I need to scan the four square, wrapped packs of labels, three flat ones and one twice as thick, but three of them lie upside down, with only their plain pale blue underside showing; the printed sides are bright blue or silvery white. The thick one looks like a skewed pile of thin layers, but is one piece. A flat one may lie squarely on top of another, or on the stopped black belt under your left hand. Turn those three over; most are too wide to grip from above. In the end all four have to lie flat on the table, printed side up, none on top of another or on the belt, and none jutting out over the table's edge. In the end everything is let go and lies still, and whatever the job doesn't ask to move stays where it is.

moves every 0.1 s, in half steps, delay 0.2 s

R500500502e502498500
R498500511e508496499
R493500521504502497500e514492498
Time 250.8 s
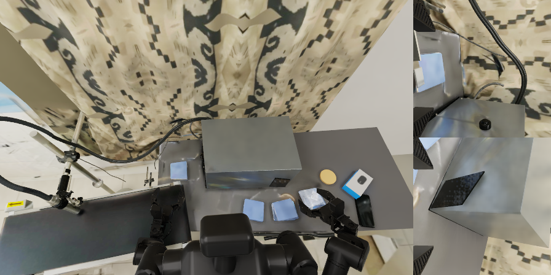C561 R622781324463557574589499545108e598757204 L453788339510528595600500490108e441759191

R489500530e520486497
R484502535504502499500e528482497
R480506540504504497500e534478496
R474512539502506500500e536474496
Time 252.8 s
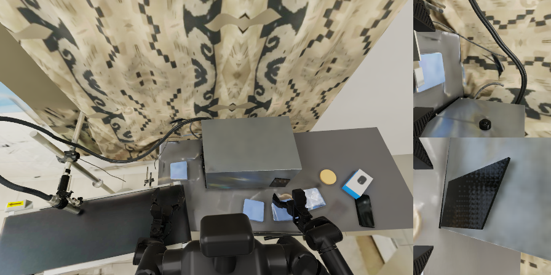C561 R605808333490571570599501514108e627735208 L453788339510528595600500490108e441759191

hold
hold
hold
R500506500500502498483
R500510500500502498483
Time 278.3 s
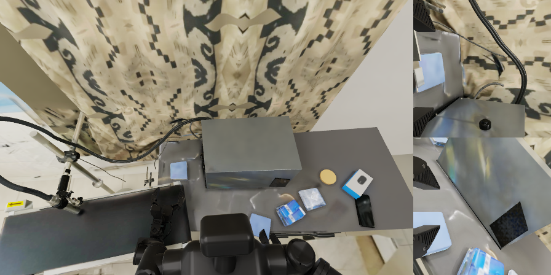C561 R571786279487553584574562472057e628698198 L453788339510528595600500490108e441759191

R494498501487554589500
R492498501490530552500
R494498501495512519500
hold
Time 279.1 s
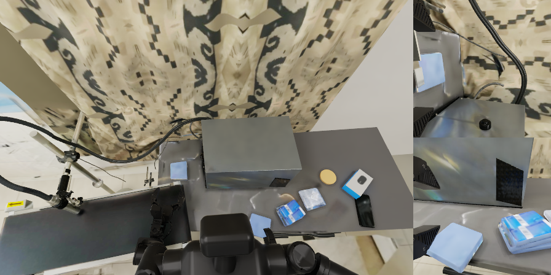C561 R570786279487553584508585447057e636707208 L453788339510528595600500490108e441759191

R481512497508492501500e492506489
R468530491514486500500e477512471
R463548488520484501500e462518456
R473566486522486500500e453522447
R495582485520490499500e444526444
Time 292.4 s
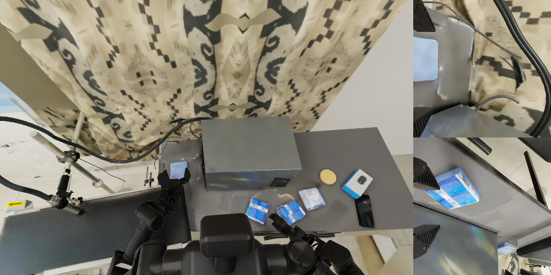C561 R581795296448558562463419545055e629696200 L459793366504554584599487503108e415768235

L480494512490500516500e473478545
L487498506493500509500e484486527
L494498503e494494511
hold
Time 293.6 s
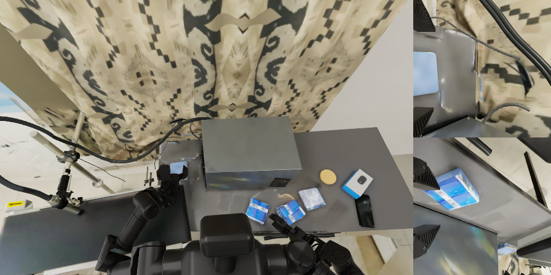C561 R581795296448559562462419545055e629696200 L455794369498562578600499503108e407763249

L522596535467500497500e501478593
L500594535466496502500e500470595
L477572532473492507500e499466581
L473544523483494507500e498474551
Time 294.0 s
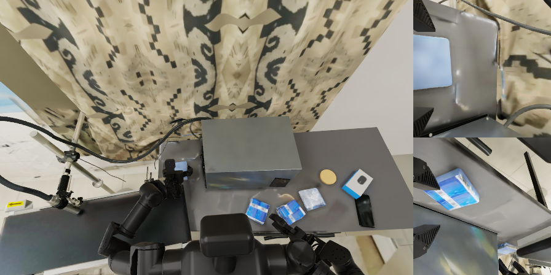C561 R581795296448559562462419545055e629696200 L460810373501577564600496503108e408761261

L486516511494498503500e499488520
L497502505
hold
hold
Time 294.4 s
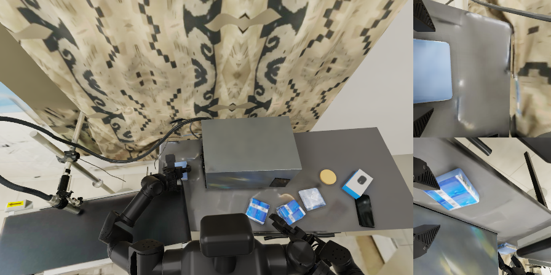C561 R581795296448559562462419545055e629696200 L456818376496583555600500507108e408756271

hold
L504506499
L508510497
L507516495
L505522495
L502522498
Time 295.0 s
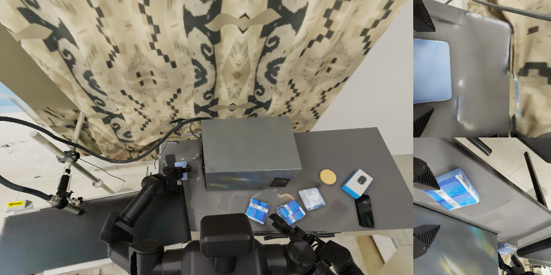C561 R581795296448559562462419545055e629696200 L457819377496583556600500507108e408757271

L504522497
L504514497
L503514495
L502514498
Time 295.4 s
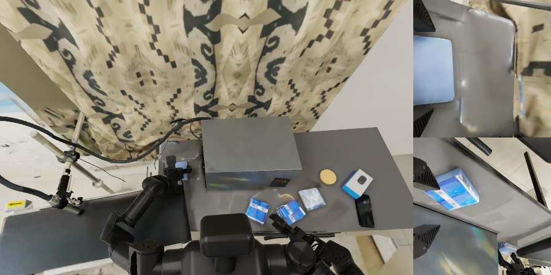C561 R581795296448559562462419545055e629696200 L457822376496583556600500507108e409758271

L501516496
L503506495498500500488
L503498493500500500488
L503494493500500500479
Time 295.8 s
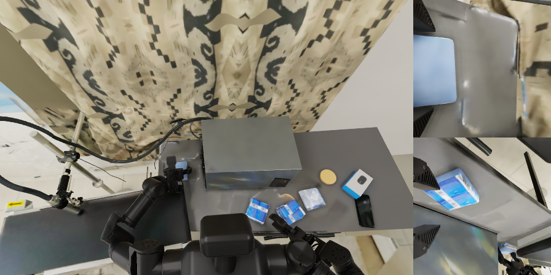C561 R581795296448559562462419545055e629696200 L457824376496583556600500507107e409758270

L501494494500500500484
L499496496500500500487
L500496498500500500487
L500496500500500500487
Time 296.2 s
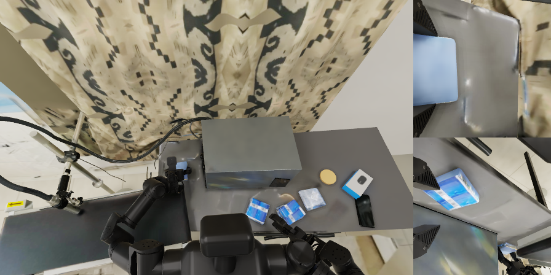C561 R581795296448559562462419545055e629696200 L457824375496583555600500507098e409758270

L498496500
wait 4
L500456502
L500418502
L499394504508502499490
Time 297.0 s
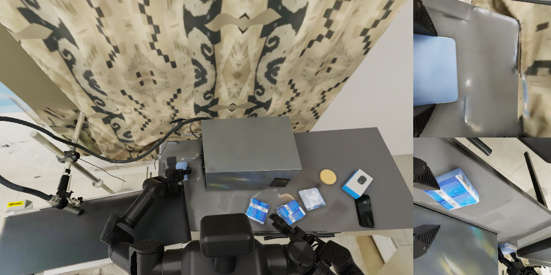C561 R581795296448559562462419545055e629696200 L457823374496584555600500507098e408757270

L499394496512504500490
L502404477516508501490
L506410464522512500490
L507414454524512500490
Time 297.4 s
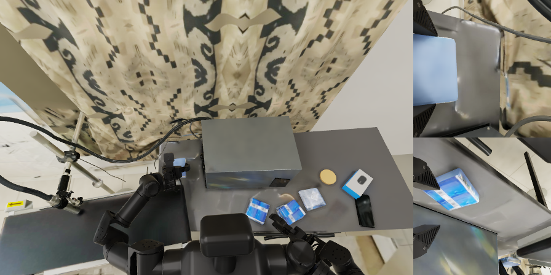C561 R581795296448559562462419545055e629696200 L457803373497581559600500505098e403752269

L508414450524512500490
L507450468514508500490
L504486489
hold
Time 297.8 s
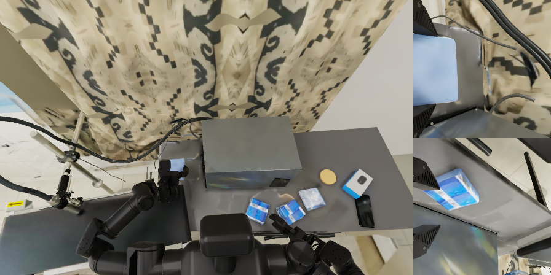C561 R581795296448559562462419545055e629696200 L458787365502571571600500497098e394744259

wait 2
Le499498496
L501496504504502497490e499500492
L501492508509504494490e497500482
L497490509513504494490e496500474
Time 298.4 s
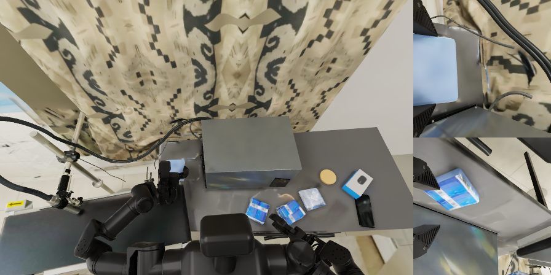C561 R581795296448559562462419545055e629696200 L458786364503570572600500496098e393743258

L497486509515506493490e495500470
L499482506517510495490e494500466
L501476506520514497490e493496461
L504472499522516498490e493492457
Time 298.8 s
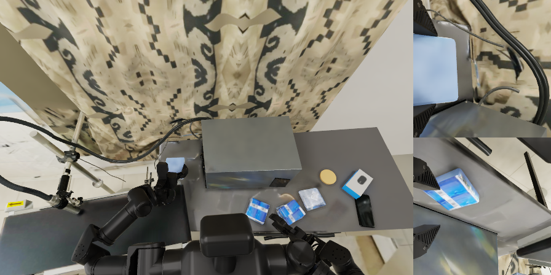C561 R581795296448559562462419545055e629696200 L459782367509561579600496491098e392743252

L507468493524520500490e492488453
L513468482523528504490e492484451
L520470472522532509490e492480453
L528472461522536512490e490476455
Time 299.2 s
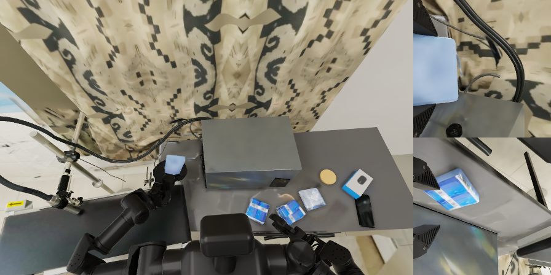C561 R581795296448559562462419545055e629696200 L461775367522546586597499475098e390741244

L538480447521540515490e491472457
L546490434517544519490e491468461
L550502421514548524490e492466465
L550512411511552527490e491464469
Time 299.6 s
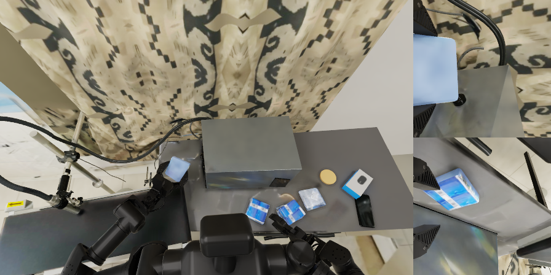C561 R581795296448559562462419545055e629696200 L468769358543535583585515450098e388736235

L547524403505552528490e492464475
L540534398503550528490e492466479
L533538395501548528490e493466483
L524542399499544529490e494468487
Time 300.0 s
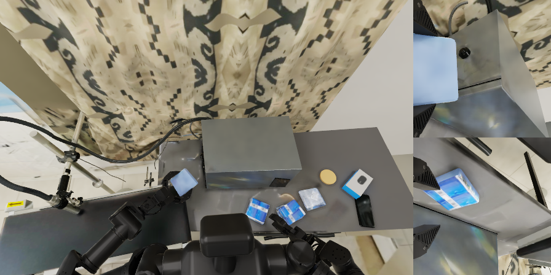C561 R581795296448559562462419545055e629696200 L478772339564541565555534424098e387730229

L515540408498540527490e495472493
L509538417498536523490e495478495
L503532433497528519490e497482496
L500524451496520513490e498486498
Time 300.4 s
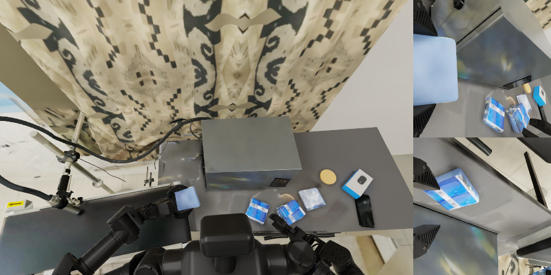C561 R581795296448559562462419545055e629696200 L483781318572555542520542411098e386724227

L499512472497512507490e498492500
L498504490e500496500
L500502498
hold
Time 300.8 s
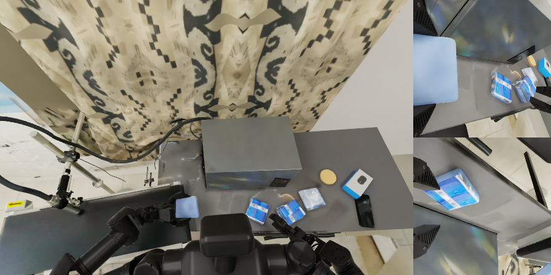C561 R581795296448559562462419545055e629696200 L483785310572562532505541409098e385721226

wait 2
R498500502e503504504
R489500508503498504500e505514503
R474500514505498507500e505528503
R459498523508498511500e505542503
R448494531509496515500e505554505
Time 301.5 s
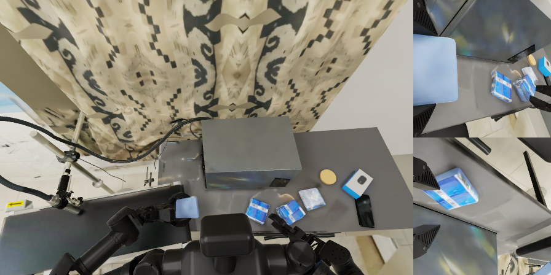C561 R580796297447557562463418544055e630698200 L483785310572562532505541409098e385721227

R437492537511494516500e506566509
R426488541513494518500e507574515
R412482543515492520500e506580521
R404476544515488520500e505586532
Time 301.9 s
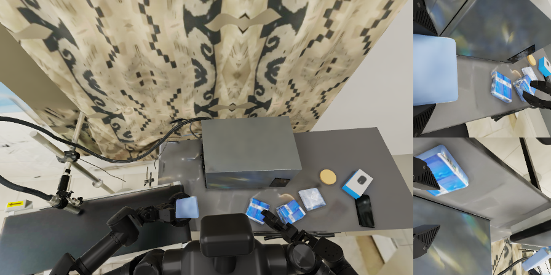C561 R569795302440548564471412538055e630709201 L483785310572562532505541409098e385721227

R396470544518484521500e505590542
R389464541520482521500e504590550
R387458537519480519500e502588560
R386454531519476517500e502582571
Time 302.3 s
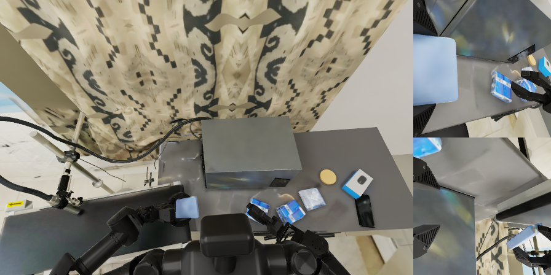C561 R549790310429532562481405526055e631726208 L483785310572562532505541409098e385721227

R386452523521474515500e501576579
R389452513522472512500e500568587
R395456505522470509500e501558591
R402460498523470504500e500546595
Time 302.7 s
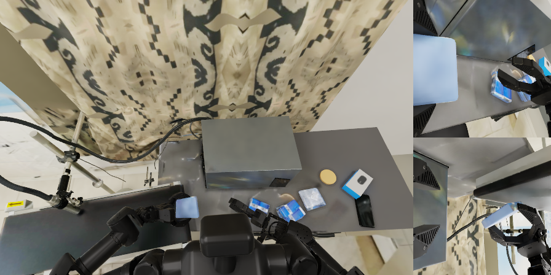C561 R526781315416515552489401510055e632741222 L483785310572562532505541409098e385721227

R412466492522470500500e500534597
R423474487522470498500e500524595
R434482483522472496500e501514593
R446490483521474492500e501504589
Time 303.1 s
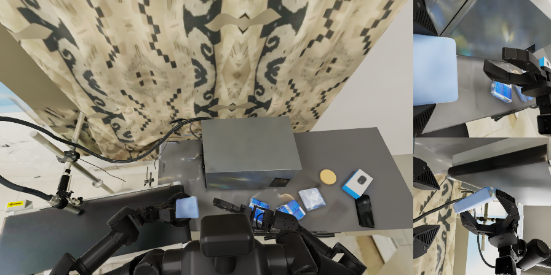C561 R506774313407506535491401494055e632750240 L483785310572562532505541409098e385721227

R457498485521476490500e502496585
R467506487520478488500e503490579
R478512489518480487500e502484571
R487514494518484487500e502480562
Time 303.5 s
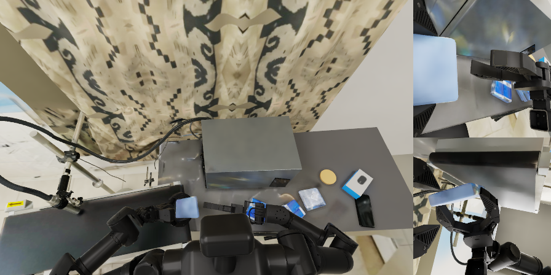C561 R496773309402508518488403478055e632751257 L483785310572562532505541409098e385721227

R491516497516486487500e503480554
R498518500514488488500e502480546
R501516504512490490500e502480538
R503514506509494490500e503484528
